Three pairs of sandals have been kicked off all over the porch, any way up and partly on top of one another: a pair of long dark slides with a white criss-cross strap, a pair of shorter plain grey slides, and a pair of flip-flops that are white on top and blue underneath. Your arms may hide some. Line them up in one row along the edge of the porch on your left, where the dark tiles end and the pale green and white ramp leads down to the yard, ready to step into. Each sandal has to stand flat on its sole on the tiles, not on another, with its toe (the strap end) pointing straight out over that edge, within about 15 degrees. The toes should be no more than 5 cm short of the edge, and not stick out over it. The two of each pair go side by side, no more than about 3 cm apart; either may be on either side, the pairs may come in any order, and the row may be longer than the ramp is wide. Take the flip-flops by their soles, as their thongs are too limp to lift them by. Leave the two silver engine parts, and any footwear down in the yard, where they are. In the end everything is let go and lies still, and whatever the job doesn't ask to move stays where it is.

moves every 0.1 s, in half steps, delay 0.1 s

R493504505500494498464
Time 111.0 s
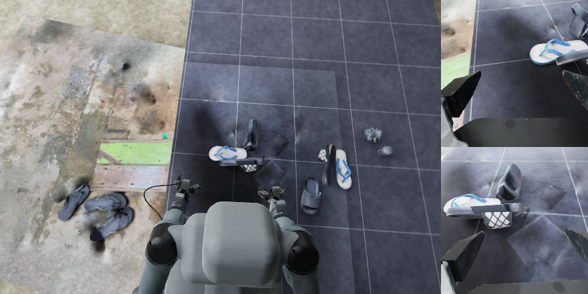C572 R569830305495560580600499507102e586749162 L462827313517558580598501478102e431751171

R488506510501488496464
R476514519502474490474
R464522525503464486491
R456528534504454482500
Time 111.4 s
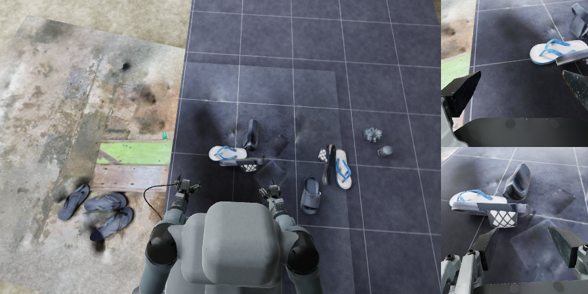C572 R565832307487560579598494521067e592751167 L462827313517558580598501478102e431751171

R452530537504446478500e592526580
R450532543504444478500e589528594
R446534544504444478500
R441536547506444479500
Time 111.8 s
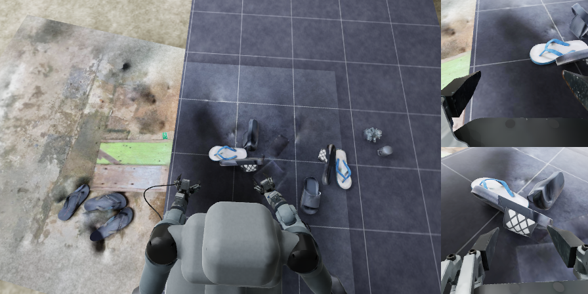C572 R555838315466561572580479556066e609756183 L462827313517558580598501478102e431751171

R439538547504444478500
R443538548504444478500
R445534548506444479500
R450534545504446478500
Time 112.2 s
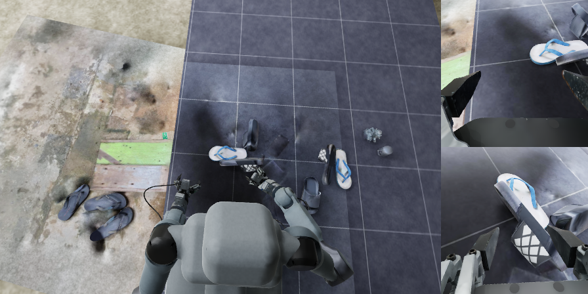C572 R542845323449565556546466582066e617763206 L462827313517558580598501478102e431751171

R453532541504446478500
R459528539504452480500
R462526535503458484500
R472518525502470490500
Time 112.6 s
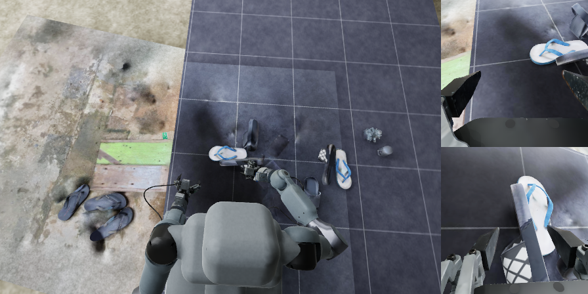C572 R533851331441572536507460591066e618768228 L462827313517558580598501478102e431751171

R484512519502482492500
R494508507501492496500
R495502503
hold
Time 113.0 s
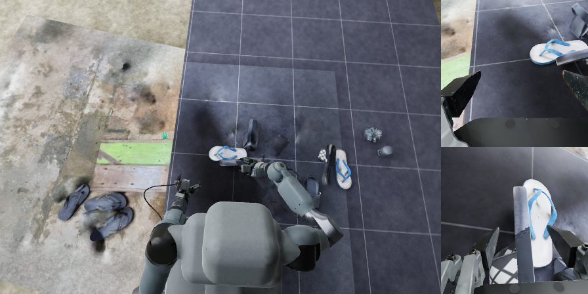C572 R530853334441574530495459591066e616769237 L462827313517558580598501478102e431751171

hold
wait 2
R493506503
R491512504
R482524510
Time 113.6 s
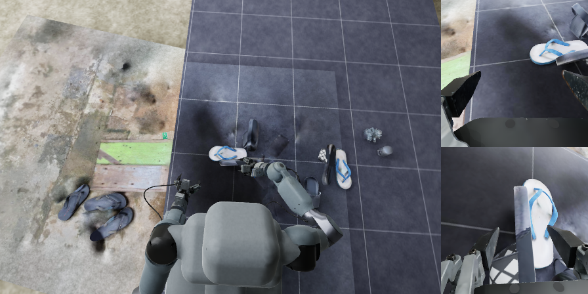C572 R529854334440574530495459591066e615770237 L462827313517558580598501478102e431751171

R474536515
R465548519498502500500
R463556521
R467552522
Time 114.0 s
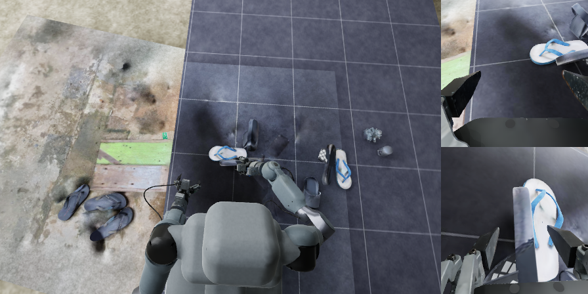C572 R524861337440574530495459591066e609773240 L462827313517558580598501478102e431751171

R474546517
R485532513498500498500
R490520508
R497510505498500500460
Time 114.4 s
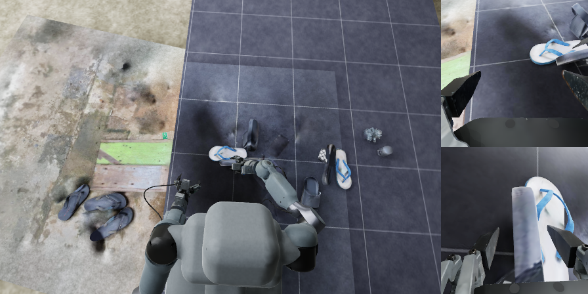C572 R518869340441575530495460591066e601777246 L462827313517558580598501478102e431751171

R500504502498500500460
R502500500500500500460
R500500500500500500464
R500500500500500500474
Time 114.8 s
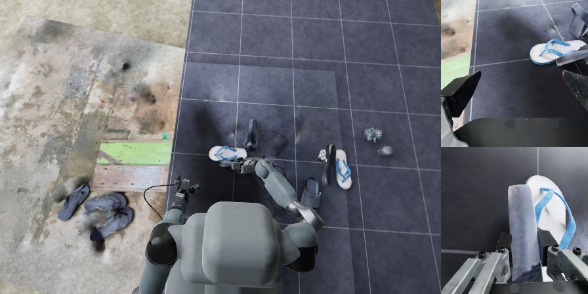C572 R517871341441575529495460592025e600777247 L462827313517558580598501478102e431751171

R500500500500500500477
R500500500500500500478
R500500500500500500479
R500500500500500500479
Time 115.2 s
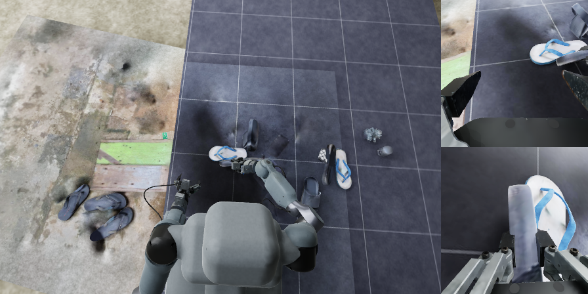C572 R517871341441575529495460592021e601777247 L462827313517558580598501478102e431751171

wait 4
R500490500 L510496502504504501500
R500480500 L518494504507508504500
R499452504502502502490 L538490504515516507500
R500432508503504505490 L554484505523522509500e460496516
R497404516503512513490 L570480506529528510500e456502526
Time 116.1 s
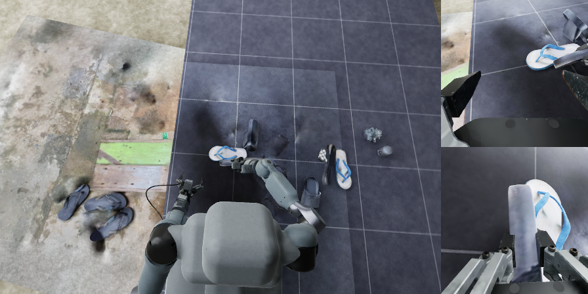C572 R517865340441575530496461592021e602776245 L467824315522551584595508471102e429751172

R496388520504520521490 L582478507534534513500
R495376525506526530490 L590476508536536514500
R496374530509532537490 L594476509536536514500
R497374532509534537490 L594474511536536514500
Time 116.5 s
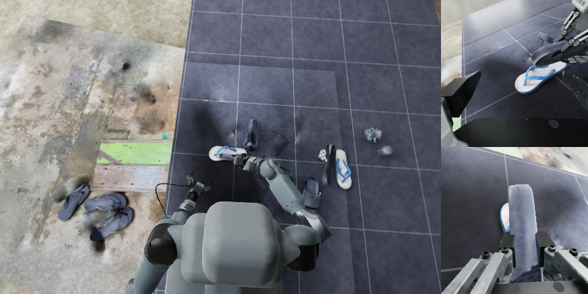C572 R516843345434563542519460590021e606775236 L484818317539531587584527453102e422754178

R500376531505534534490 L593474513536536514500
R497372534507532534490 L589474514536536514500
R493368533507532534490 L585474511536534514500
R496372530507534536490 L569480510532528513500
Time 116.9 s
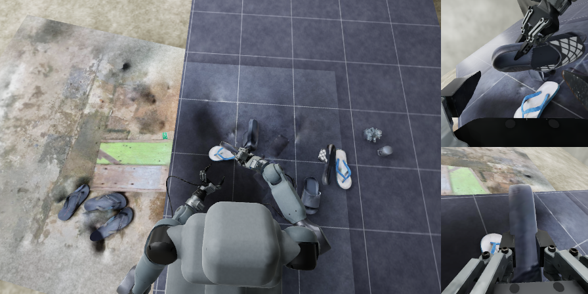C572 R516818352434544561550465580021e603777225 L504811319559512580566550443102e420761188

R496370530508534538490 L560484508527526510500
R499386526507530536490 L542490507517518506500
R499398524506528532490 L525494505511510504500
R499428516504520521490 L514498501505506503500
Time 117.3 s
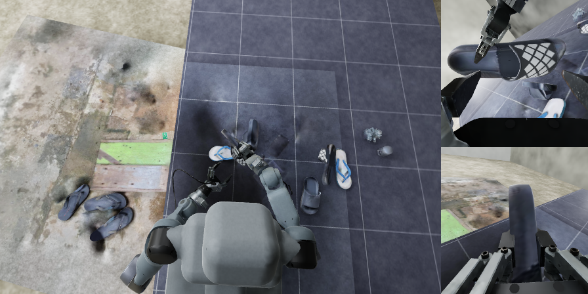C572 R515797357440526575572477565022e594780217 L514808321570504571554563444102e419767197

R496450507503512513490 L504500501
R503476505501506504490e504498501
R500488502e515496505
R500494500
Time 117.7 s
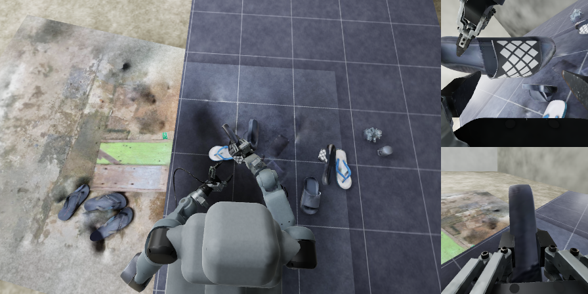C572 R515787360446519582581484557022e588782214 L515807321571503570552565444102e419768198

R498494500
R500496500
R500496500
R500496500
R500496500
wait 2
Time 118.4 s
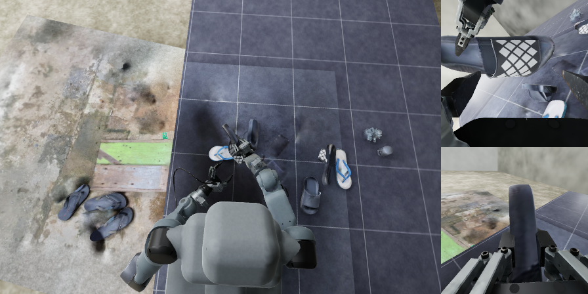C572 R515786360446519582581484557022e589782215 L515808321572503570552565444102e419768198

hold
L505500505
L512500511500502498500
L522500523
L530500533502502498500
L541500541
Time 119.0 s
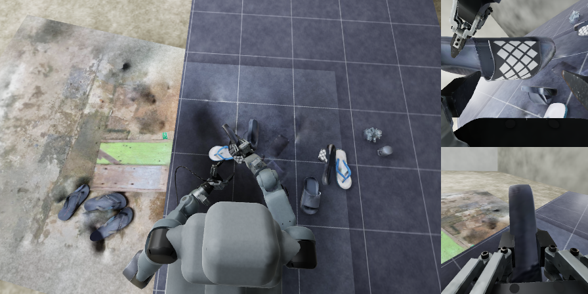C572 R515786360446519582581484557022e589782215 L519808324573502569551565443102e421770201

L545502548502502498500
L543500541e526528544
L534500535
L524500523
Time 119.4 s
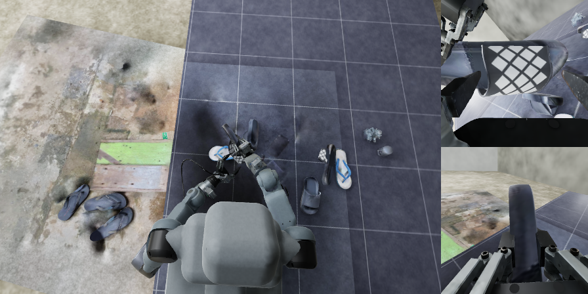C572 R515786360446519582581484557022e589782215 L526808332574501568551565444102e426776208

L517500516
L507502507500500500460
L504500503500500500460
L502500500500500500460
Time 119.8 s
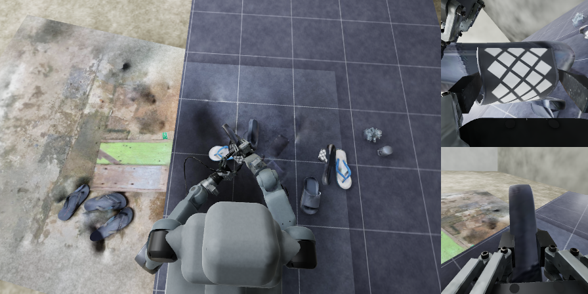C572 R515786360446519582581484557022e589782215 L530808335574500567551565444086e429778212

L502500500500500500460
L502500500500500500460
L502500500500500500460
hold
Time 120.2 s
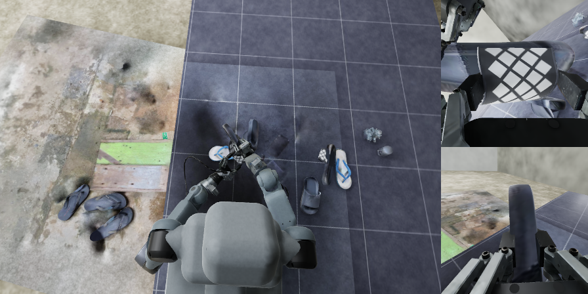C572 R515786360446519582581484557021e589782215 L530808335574500567551565444080e429778212

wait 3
R498500500500500500530
R498500500500500500530
R500500500500500500525
R502504500500500500508 L498496502
R502504500 L498496502
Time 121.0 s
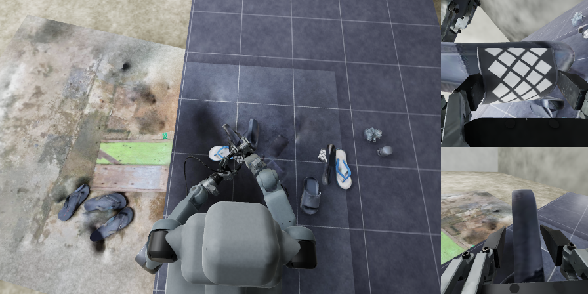C572 R515786360446518582580484557049e589782215 L530809335574501567551565443080e429778212

R504506501 L498496502
R504504501 L498496502
hold
hold
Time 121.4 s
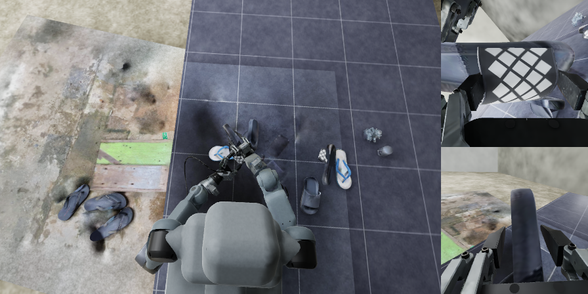C572 R515786360446518582580484557049e589781214 L530808335574501567551565443080e429778212

hold
R506500491
R511498484
R524490464
R535484448
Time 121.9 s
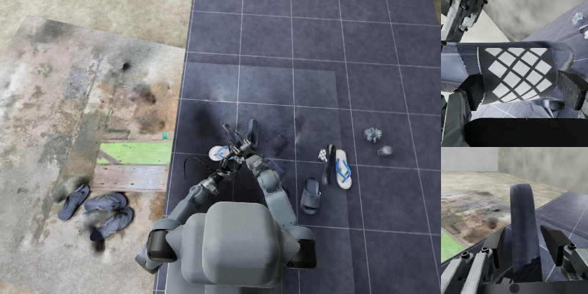C572 R517786357446519582581484557049e591780211 L530808335574501567551565444080e428778212

R554492436498498498540e556458438 L493506507501502506490
R567500430495496495540e567446434 L485510511501506513490
R583516433492492490540 L463520529503512523490
R590524439490490488522 L449528540505518534490
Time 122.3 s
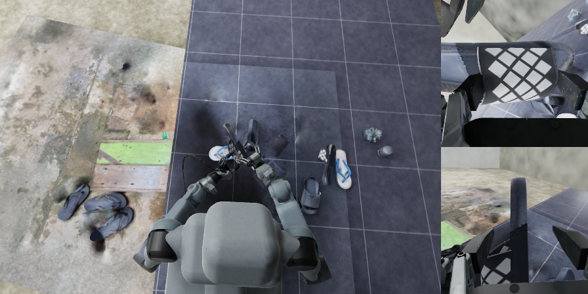C572 R529787344444522580579484560084e602771200 L528810336576505564544568442080e425777215

R601536445489490485511 L429538557509522545490
R601542445487488485500 L422544562510526551490
R607548446485488483500 L420544563511528553490
R609550447486488481500 L424540564510528551490
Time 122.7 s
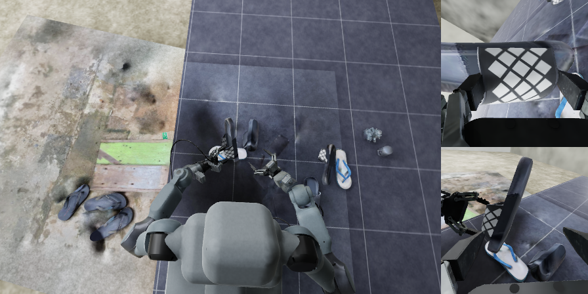C572 R549794332440535572571483568100e616757192 L514818346581529551508581441080e413773230

R609550447485486483500 L426544560508528551490
R609550447483486482500 L424546562510528551490
R613552448485490483500 L417550565508526549490e474462597
R609550447487490485500 L413552568509524547490e480458598
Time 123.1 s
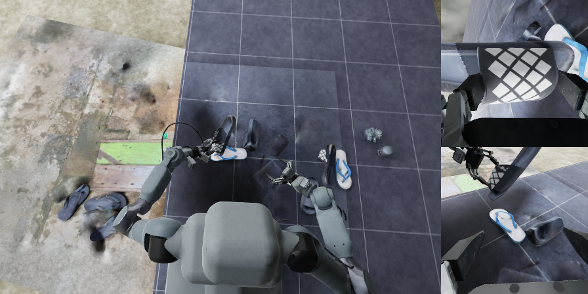C572 R570803321438550561561482577100e627743189 L498827358575555536465580450080e405767249

R609552445486492487500 L406556568508524549490
R611550447488492487500 L408556569506524548490
R611552445488492487500 L414552568506524548490
R613550448489492485500 L422548563506526548490e510454590
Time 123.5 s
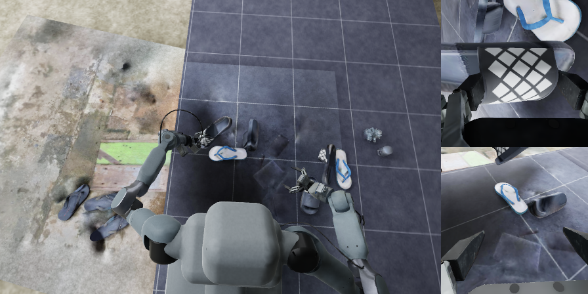C572 R592813309438560551553484583100e632734189 L480838371557577527431563465080e404760268

R611550445487490485500 L425546558508526551490e510448590
R611550445485490485500 L417546558509528555490
R613550446485488483500 L421546557508528553490
R611550445483488482500 L427546558508528551490
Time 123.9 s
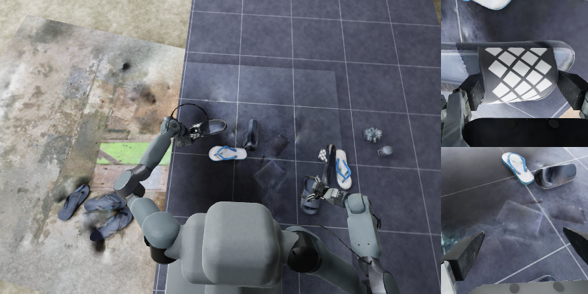C572 R614823298441571540544487589100e636729192 L464847383530592524407534486080e408752284

R609550445483488482500 L424542554507524546490
R609550445485488485500 L427538546506518540490
R609550445485488485500e525480548 L448526534504512529490
R609548445485490485500e523486548 L467518522502508519490e520472533
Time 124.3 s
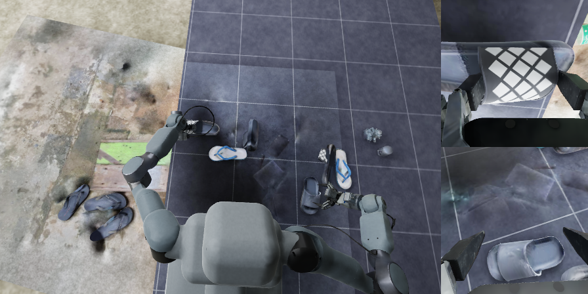C572 R635833286447581526533492594100e641725200 L451855393505597526400504504080e415746296

R594542450486490487500 L483508511502504509490e507468526
R582536458488492487500 L484502507
R556524475492496490500 L489502504
R536514485495498495500 L493500503
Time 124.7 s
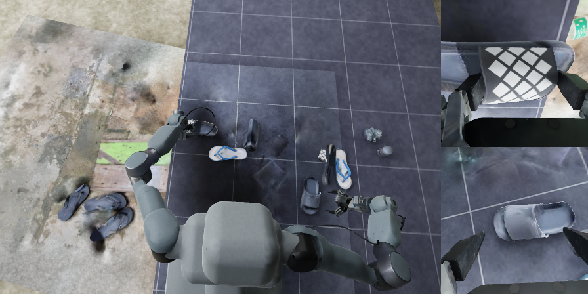C572 R653840277453587514526498596100e644724207 L449857395501597526400499507080e417742301

R516506491 L493500505e500484510
R507502497 L495500505e500484510
L491498504
hold
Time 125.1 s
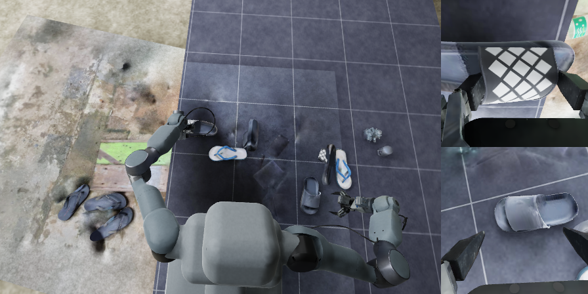C572 R656842276454588513526499597100e644725209 L448856395500596527400498507080e417741301

hold
hold
hold
hold
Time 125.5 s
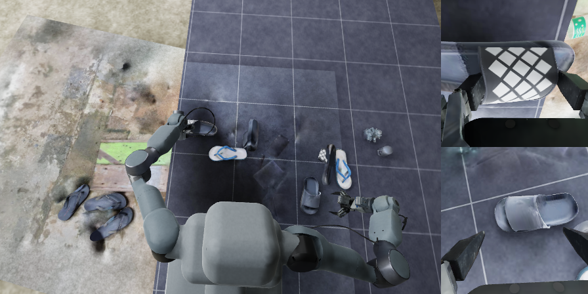C572 R656842276454588513526499597100e644725209 L448857395500596526400498507080e417741302

hold
hold
hold
R496508501
R491516502
